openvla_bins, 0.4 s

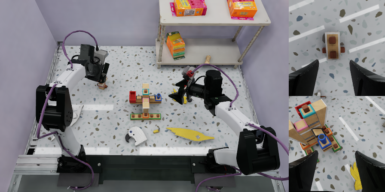R 141 -30 932, -84 -26 48, 50 -73 48, 70. L -237 -92 1047, 18 -2 98, 94 29 -16, 59. Camera 961, 1 -49 -87

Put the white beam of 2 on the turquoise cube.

128 128 128 127 128 128 208 128 128 128 127 128 128 175
